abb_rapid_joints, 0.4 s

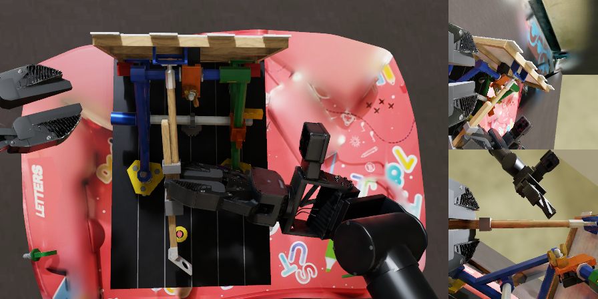R joints -10 -22 31 -72 -56 22 63, 356 23 151, 18 98 13, 57 1 -82, 12. L joints -33 73 -56 -108 53 2 -30, 448 154 264, 38 -82 -42, -91 -42 0, 21. Camera 301 7 858, 14 -8 -99, -1 -100 8
T_ROB_R: MoveAbsJ [-9.7,-22.2,31.3,-71.6,-56.4,21.9,63.1], vmax, fine, tool0;
T_ROB_R: g_MoveTo 12.1;
T_ROB_L: MoveAbsJ [-32.6,72.8,-55.5,-108.0,53.1,2.0,-30.0], vmax, fine, tool0;
T_ROB_L: g_MoveTo 21.3;

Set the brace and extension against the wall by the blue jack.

T_ROB_R: MoveAbsJ [-10.6,-22.2,31.0,-71.8,-57.1,23.0,62.6], vmax, fine, tool0;
T_ROB_R: g_MoveTo 0.0;
T_ROB_L: g_MoveTo 22.0;
